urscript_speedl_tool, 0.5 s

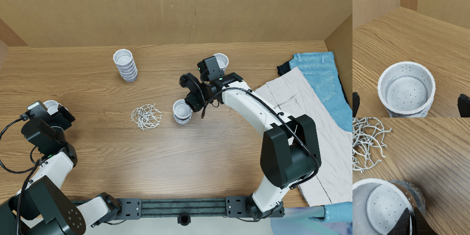R 53 696 312, -47 87 14, 63 22 75, 4. L -457 661 246, -54 40 74, 81 0 59, 90. Camera 801, 1 94 33, 100 -1 0

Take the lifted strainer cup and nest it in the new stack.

speedl(in_tool([-0.004, 0.006, 0.002, 0.00, 0.00, 0.01]), a=5) # right
rq_move(255) # right
speedl(in_tool([-0.008, -0.002, 0.024, 0.00, 0.00, 0.00]), a=5) # left
rq_move(1) # left
